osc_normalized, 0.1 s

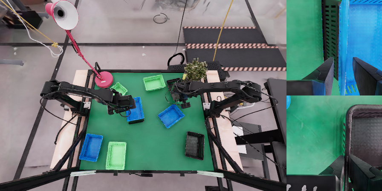R 118 -244 52, 25 7 -96, 94 24 26, 5. L -3 136 108, 5 -26 -96, 19 -95 26, 20. Camera -252 8 922, 40 2 -92, 1 -100 -1

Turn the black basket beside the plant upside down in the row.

[0.002, 0.003, 0.008, 0.007, -0.006, -0.003, 1.00, 0.000, 0.003, 0.011, 0.005, 0.000, 0.005, 0.45]
